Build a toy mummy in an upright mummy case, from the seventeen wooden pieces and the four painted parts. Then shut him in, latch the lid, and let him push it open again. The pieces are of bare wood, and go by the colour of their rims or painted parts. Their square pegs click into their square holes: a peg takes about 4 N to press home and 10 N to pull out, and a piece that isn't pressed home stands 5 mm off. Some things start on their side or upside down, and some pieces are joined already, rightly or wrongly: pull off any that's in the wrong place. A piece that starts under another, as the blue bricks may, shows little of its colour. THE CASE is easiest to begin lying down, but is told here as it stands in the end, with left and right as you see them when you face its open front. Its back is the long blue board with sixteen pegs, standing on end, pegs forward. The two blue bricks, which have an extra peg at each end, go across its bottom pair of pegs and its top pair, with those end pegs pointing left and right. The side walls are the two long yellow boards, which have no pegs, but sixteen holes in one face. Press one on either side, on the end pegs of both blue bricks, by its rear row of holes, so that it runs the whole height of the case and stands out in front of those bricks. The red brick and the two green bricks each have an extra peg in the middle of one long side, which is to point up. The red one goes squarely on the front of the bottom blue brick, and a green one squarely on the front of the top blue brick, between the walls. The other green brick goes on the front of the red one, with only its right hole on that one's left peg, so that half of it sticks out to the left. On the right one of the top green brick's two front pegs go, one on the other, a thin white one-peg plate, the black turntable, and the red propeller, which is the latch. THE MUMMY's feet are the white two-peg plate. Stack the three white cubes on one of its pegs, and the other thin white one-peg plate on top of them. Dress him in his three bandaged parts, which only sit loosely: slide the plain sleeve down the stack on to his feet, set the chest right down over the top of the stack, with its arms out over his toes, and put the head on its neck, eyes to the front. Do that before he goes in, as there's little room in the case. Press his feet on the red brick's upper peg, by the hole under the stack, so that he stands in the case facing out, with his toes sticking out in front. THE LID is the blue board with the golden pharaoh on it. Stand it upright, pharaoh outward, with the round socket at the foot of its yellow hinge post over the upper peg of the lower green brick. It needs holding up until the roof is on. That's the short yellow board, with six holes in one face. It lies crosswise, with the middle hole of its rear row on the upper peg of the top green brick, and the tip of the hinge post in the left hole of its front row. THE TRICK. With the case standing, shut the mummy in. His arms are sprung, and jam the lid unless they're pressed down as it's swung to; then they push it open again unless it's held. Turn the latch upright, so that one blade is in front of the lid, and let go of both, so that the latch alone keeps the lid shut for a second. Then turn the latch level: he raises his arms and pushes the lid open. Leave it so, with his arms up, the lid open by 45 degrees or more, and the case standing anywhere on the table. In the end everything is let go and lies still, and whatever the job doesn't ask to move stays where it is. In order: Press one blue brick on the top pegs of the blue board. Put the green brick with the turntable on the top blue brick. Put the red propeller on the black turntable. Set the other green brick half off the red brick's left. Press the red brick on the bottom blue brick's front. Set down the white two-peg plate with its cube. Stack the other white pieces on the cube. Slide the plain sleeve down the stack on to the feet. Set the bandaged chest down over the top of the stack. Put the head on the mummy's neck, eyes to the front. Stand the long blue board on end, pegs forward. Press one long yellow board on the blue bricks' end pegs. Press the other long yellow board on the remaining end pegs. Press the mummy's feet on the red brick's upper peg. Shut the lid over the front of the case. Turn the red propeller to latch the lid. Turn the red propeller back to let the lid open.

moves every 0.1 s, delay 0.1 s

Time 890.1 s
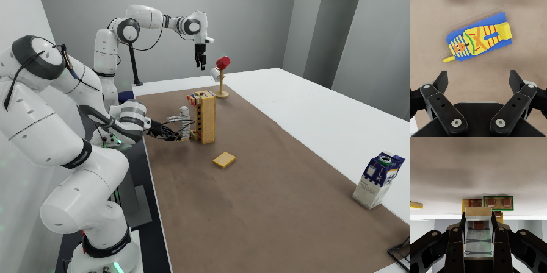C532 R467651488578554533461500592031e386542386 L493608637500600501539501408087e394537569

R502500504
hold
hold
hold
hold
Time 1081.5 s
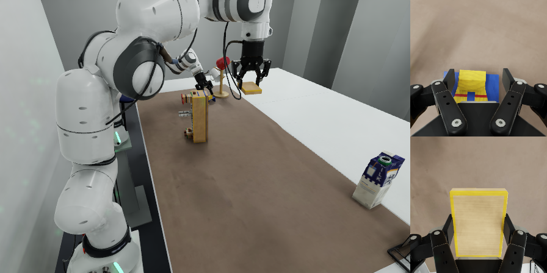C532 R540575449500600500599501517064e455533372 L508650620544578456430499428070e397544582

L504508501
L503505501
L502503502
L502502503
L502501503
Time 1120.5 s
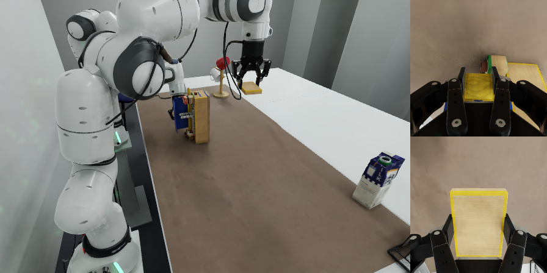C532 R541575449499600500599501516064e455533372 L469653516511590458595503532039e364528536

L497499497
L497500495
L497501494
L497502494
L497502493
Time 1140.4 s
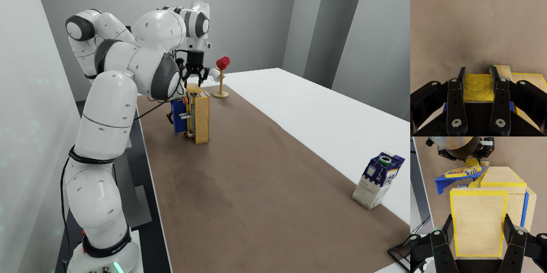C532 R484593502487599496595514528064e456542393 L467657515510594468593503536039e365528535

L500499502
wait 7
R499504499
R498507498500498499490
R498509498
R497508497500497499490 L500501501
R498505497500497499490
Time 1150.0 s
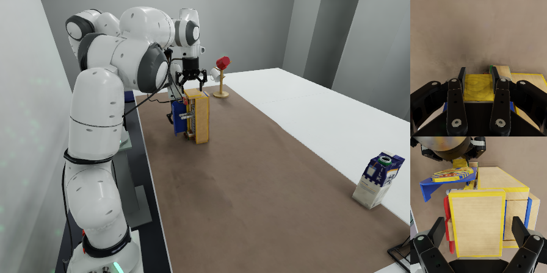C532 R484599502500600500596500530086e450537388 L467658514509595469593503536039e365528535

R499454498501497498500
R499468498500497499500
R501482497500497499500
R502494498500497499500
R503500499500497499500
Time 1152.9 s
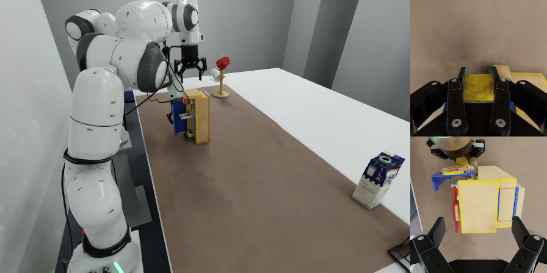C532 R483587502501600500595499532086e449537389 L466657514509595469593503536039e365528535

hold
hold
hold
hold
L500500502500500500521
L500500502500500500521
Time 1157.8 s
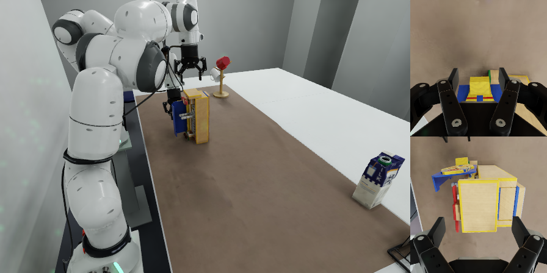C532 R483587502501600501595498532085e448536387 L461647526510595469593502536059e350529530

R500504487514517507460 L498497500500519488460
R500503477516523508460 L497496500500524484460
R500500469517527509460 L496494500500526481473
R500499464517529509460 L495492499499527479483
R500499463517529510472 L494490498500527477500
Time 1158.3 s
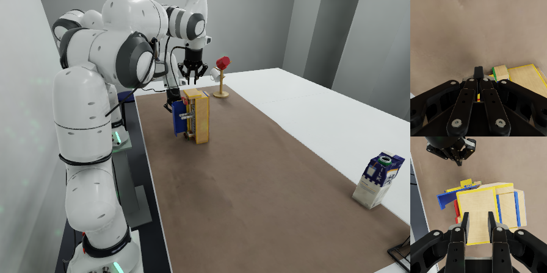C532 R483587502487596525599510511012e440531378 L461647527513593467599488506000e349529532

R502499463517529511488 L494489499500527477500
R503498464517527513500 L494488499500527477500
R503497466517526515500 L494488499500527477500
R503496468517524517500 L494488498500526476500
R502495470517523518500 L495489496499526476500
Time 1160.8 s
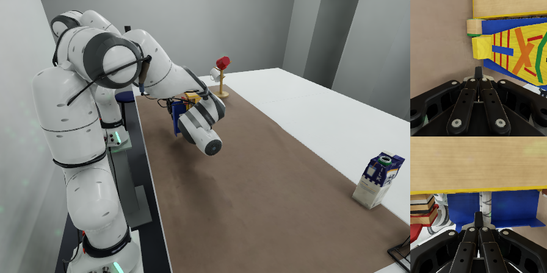C532 R475623494465510593502599490000e442529372 L458643520528577442526436428000e343529541

R507492511
R508494507502502500500
R507494507502502501500
R506495506
R504497505
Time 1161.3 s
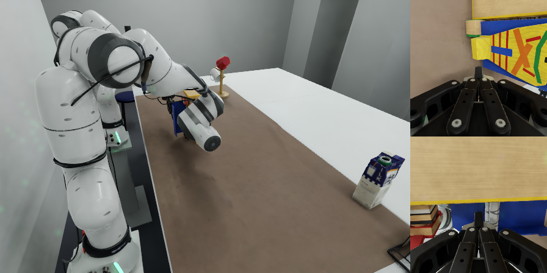C532 R476622495467509594502600491000e442529373 L458643520528577442526436428000e343529541

R502499503
hold
hold
hold
hold
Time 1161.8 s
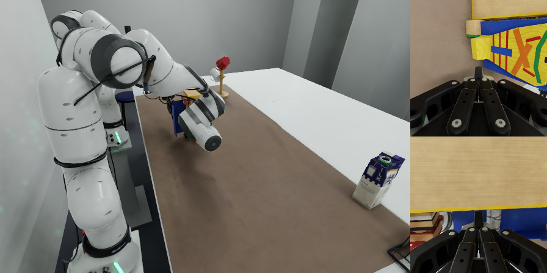C532 R477621497467508594502600492000e443530374 L458643520528577442526436428000e343529541

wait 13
R499503499
R499508499
R499514499
R499519499
R499523499
R499525499
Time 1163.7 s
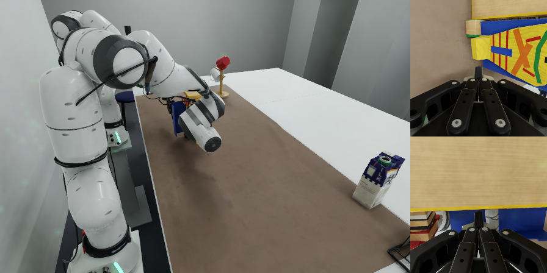C532 R477623497467508594503600492000e444530375 L458643520528577442526436428000e343529541

R500527499 L504502493501499499500
R500528500 L508504486501498498500
R501523500 L511504479502497497500
R502516501 L512505475503497496500
R503509501 L512504473503497496500
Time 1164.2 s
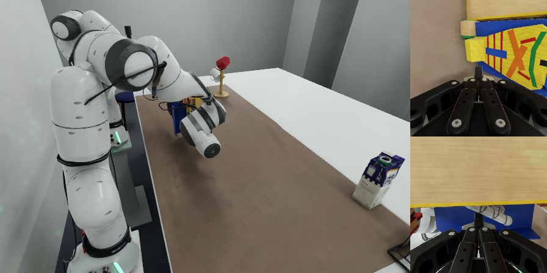C532 R476630496467508594502600492000e448532377 L460643514530576443526436428000e344528540

R503505502 L511503472503497496500
R503503502 L512503473503497496500
R503503502 L512503474503497495500
R503503502 L512503474503496495500
R503503502 L512503475503497495500
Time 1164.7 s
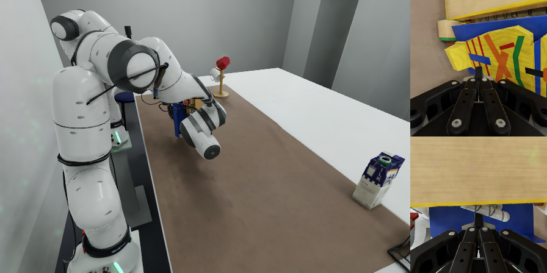C532 R476631496467508594502600492000e449532377 L464643504535576445526435428000e346528540

R502503502 L509503484504497495500
R501502502 L506503492504497494500
R503500493 L504502499504496494500
R505498483 L502502502504496493500
R509498471 L501501503504496493500
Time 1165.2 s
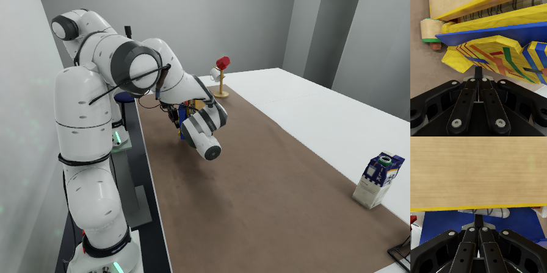C532 R477632496467508594502600492000e450533378 L466644498541575448527435429000e349528539

R510498460 L500502503505496493500
R511498450 L498502503505496494500
R510496443 L498503504505496494500
R499484452497500498500 L498503504505496494500
R487473463494501497500 L498502504505496494500
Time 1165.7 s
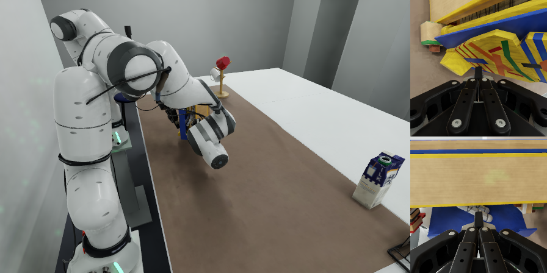C532 R486633485470507595501600493000e450532375 L466644498549572451527434430000e349528539

R477464473492502497500 L502502501505498496500
R473459477489503497500 L507501497504499497500
R472459478488504498500 L512500495504499498500
R473461479488505498500 L516501495504499498500
R474464480488506498500 L517502496503500499500
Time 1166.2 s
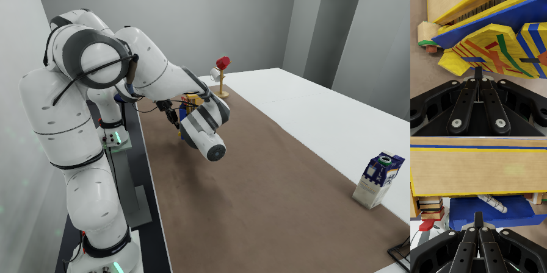C532 R484621480474514596504599487000e436527366 L467644496553571454526435429000e350528538

R476466480488507498500 L517502497503500499500
R478478493491506499500 L516502500503500499500
R480489504493505500500 L514502502504499499500
R482500514495503500500 L510502503504499498500
R486508521496502501500 L506501504504500498500
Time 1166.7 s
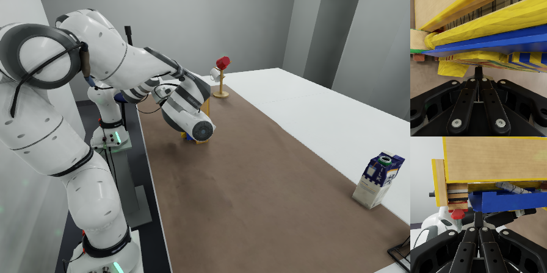C532 R478610481480523595506597478000e418526358 L472644493553571454527434430000e356527537

R492508516497501501500 L504501506504500498500
R497506510 L502500507504500499500
R500505505 L502500507504500498500
R501504501 L502500507504500498500
R500503500 L502500505503500499500
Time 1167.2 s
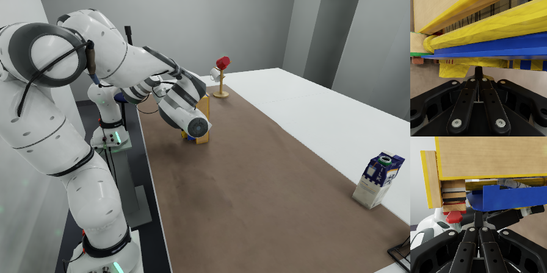C532 R476612485480524595505597476000e419526359 L473644493553572455526435428000e358527537

R500502499 L501500503
hold
hold
hold
hold
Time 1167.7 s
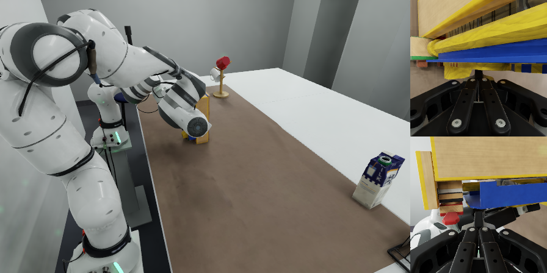C532 R476613486481526595505597475000e419526360 L473644494554572456526436427000e358527537

R501498498
R501498498
R500498498
R500498499
R499498499
R499498499
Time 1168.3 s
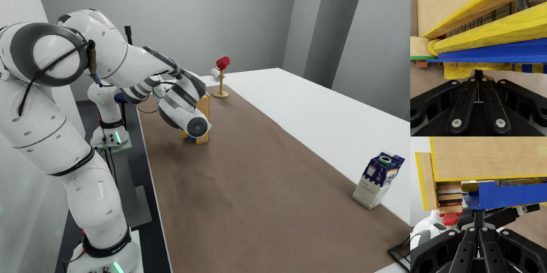C532 R476613486481526595505597475000e419526360 L473645494554572456526436427000e358527537

R499498499
R499499499
hold
hold
hold
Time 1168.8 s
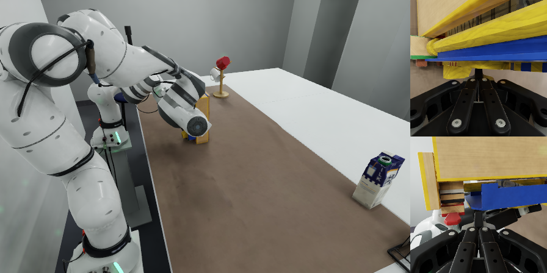C532 R476612486481526595505597475000e418526359 L473644494554572456526436427000e358527537

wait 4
R499498498
R500496498
R500493497
R500492497
R500491497
R500491496
R500492496
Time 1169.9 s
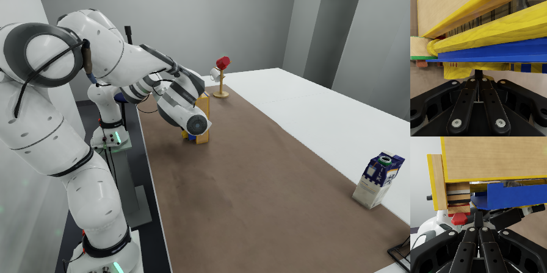C532 R476609486482525595504597476000e417526358 L473644494554572456526436427000e358527537

R500492496
R501493495
R502493495
R502493495
R502492496
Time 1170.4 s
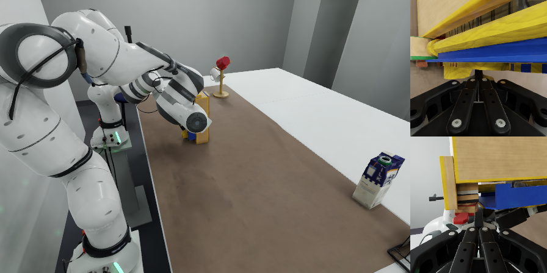C532 R477607485483524595504597476000e415526357 L473644494554572456526436427000e358527537

R501491496
R501491497
R501490498
R501489498
R501489499
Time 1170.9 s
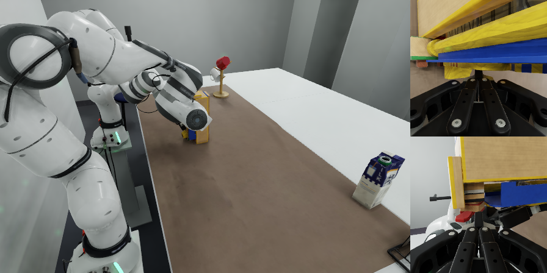C532 R477604485483525595504597476000e413526356 L473644494554572456526436427000e358527537

R501489499
R501489501
R502489502
R501489503
R501489504
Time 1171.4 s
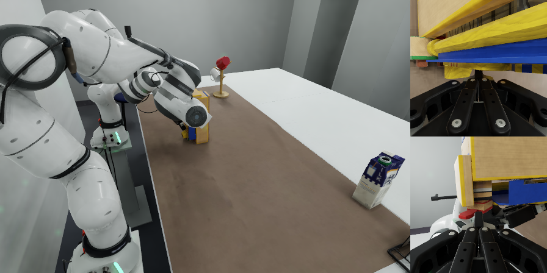C532 R477601485483524595504597476000e411526355 L473644494554572456526436427000e358527537

R500490505
R500491505
R499491507
R498492508
R497493509
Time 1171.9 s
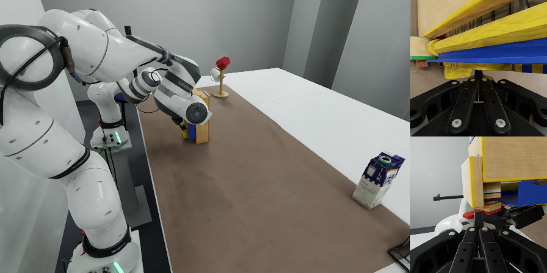C532 R477598486483524596503597477000e411527355 L473644494554572456526436427000e358527537

R496494509498498499500
R496495510498498499500
R496495510
R497496509
R498498507
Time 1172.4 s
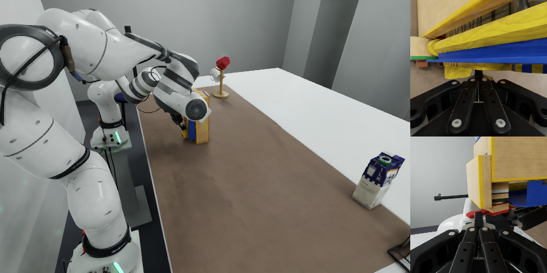C532 R476596487482524596504597477000e410527355 L473644494554572456526436427000e358527537

R498499506
R499500505
R499500505
R499500505
R499500505
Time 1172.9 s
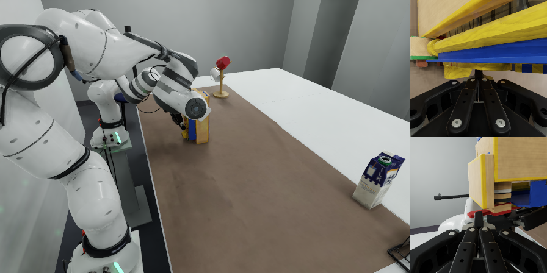C532 R476596488482524595504597476000e410527355 L473644494554572456526436427000e358527537

R500501504
R501502502
R503502501
R503503501
R503502501
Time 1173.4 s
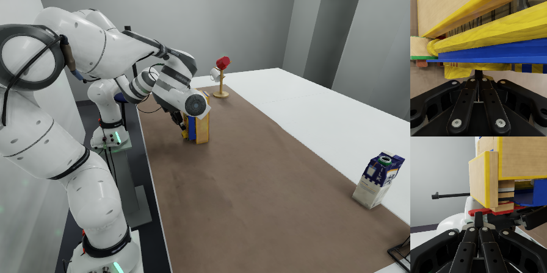C532 R475596489481526595505597475000e411527355 L473644494554572456526436427000e358527537

R501502501
hold
hold
hold
hold
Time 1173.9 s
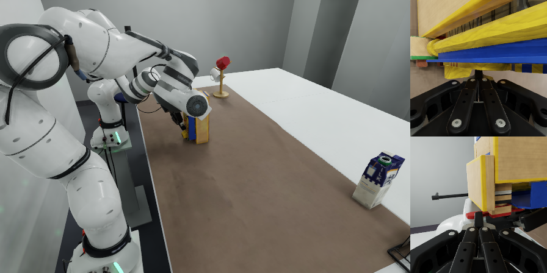C532 R476596489481526595504597475000e412526355 L473644494554572456526436427000e357527538

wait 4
R504499488498500499500 L486492501
R508500476496500499500 L472485501
R508500477486500497500 L461469519498504504500
R504498481477501496500 L455452539496507506500
R500494489470503495500 L457440561494509508500e386526517
R499491496468504493500 L457437576493510509500e394530508
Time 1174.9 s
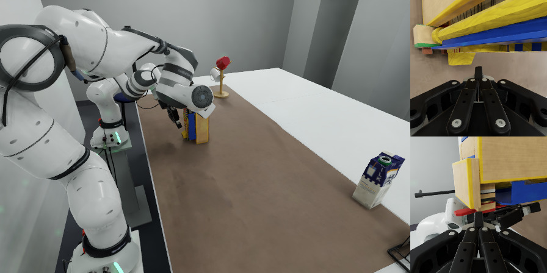C532 R478599484479546587510589456000e410527354 L467639499544576452526438426000e345529540

R499492499467505492500 L461438585494509509500e417528498
R501496499467505492500 L468442587494507508500
R504498499467505493500 L480454568496505505500
R505499500467504493500 L491464549497504503500
R505500501473504496500 L500476526498503501500
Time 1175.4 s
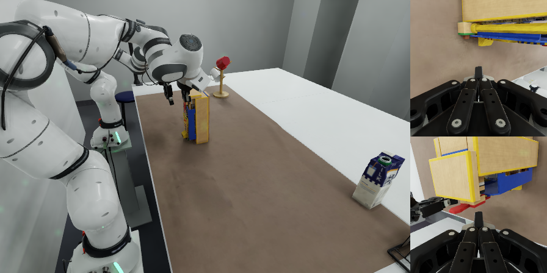C532 R476597483489581557518559421000e406527357 L455621528528578444527437427000e325535541

R506501504479503498500 L504483511
R507502505487503500500 L506489504
R506503504493503501500 L506492502
R505503503497502502500 L507492503
R503502501498502502500 L507492503
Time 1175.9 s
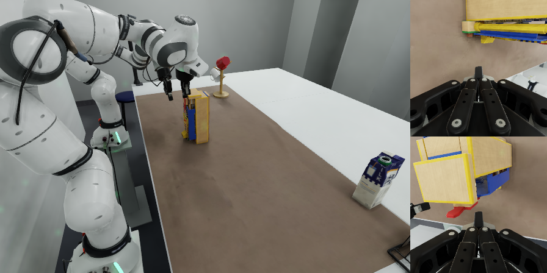C532 R477596484492590543519544412000e409527361 L454619530527578443527437427000e325535541

R501502501498502501500 L506493503
R501501501498502501500 L504495502
L502497502
hold
hold
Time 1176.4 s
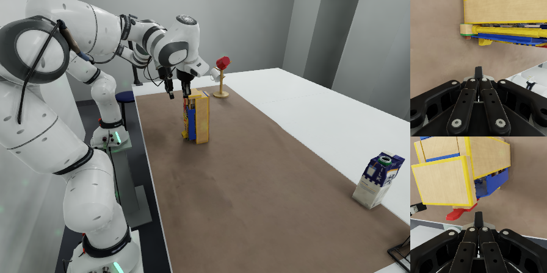C532 R477597484492590542517543411000e409527362 L456617531527577443527437427000e326534541

hold
hold
hold
hold
hold
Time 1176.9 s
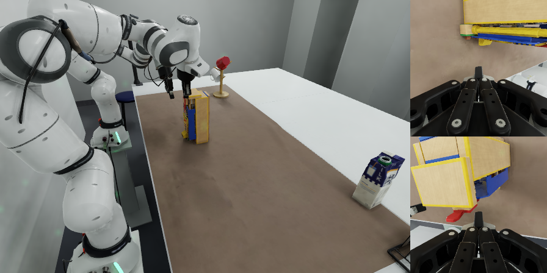C532 R477597484492590542517543411000e410527363 L456617531527577443526437427000e326534541

hold
hold
hold
hold
hold
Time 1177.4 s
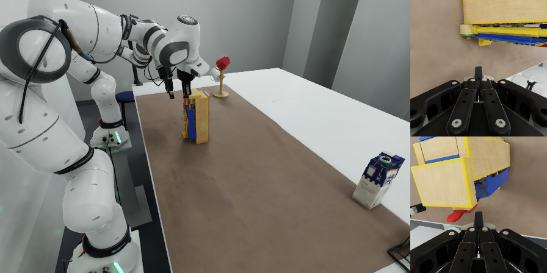C532 R477597484492590542517543411000e410527363 L456617531527577443526437427000e326534541

hold
hold
hold
hold
hold
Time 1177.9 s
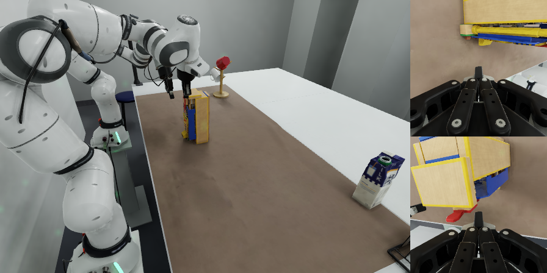C532 R477597484492590542517543411000e410527363 L456617531527577443526437427000e326534541

hold
R498500502
R497500504
R497500507
R497499509
R498499510
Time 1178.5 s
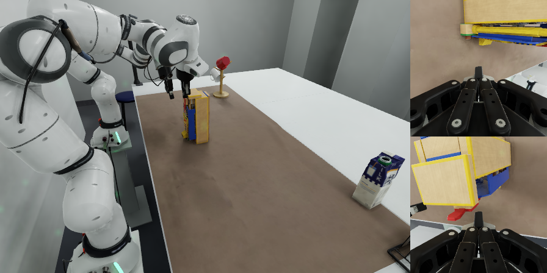C532 R476597485492591541517542411000e410527363 L456617531527577443526437427000e326534541

R499499511
R500499511
R501499512
R501499512
R501499513
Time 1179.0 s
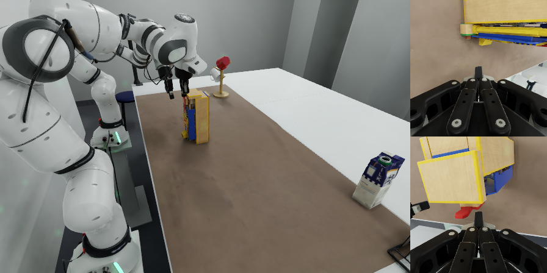C532 R475596487492591541517542411000e411527364 L456617531527577442526437427000e326534541

R501499513
R501499513
R501499513
R501499514
R501500514
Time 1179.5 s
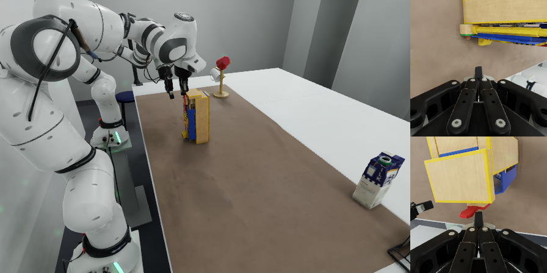C532 R474595490491591541517542411000e413527365 L456617531527577442526436427000e326534541

R500501514
R500502514
R501502514
R501503513
R501503513
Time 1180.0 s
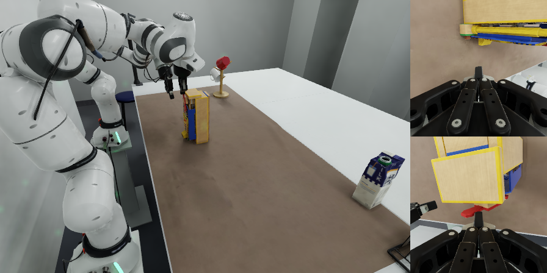C532 R473595493491591541517542411000e415527366 L456617531527577442526436427000e326534541

R501504513
R501505513
R501506513
R501506512
R501507512
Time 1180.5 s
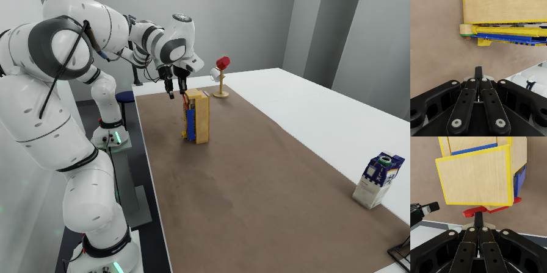C532 R472597496491591541517542411000e417527367 L456617531527577442526436427000e326534541

R501507511
R501508511
R501509510
R501509510
R501509509
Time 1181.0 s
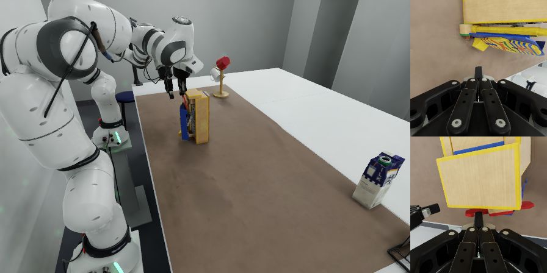C532 R472599498491591541517542411000e419527368 L456617531527577442526436427000e326534540

R501507508
R502505506
R502504505
R502503504
R502503504
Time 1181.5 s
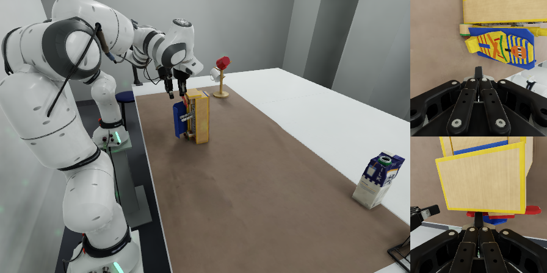C532 R471600499491591541517542411000e420527369 L456617531527577442526436427000e326534540

R502503504
R502503504
R501503502
R500502501
hold
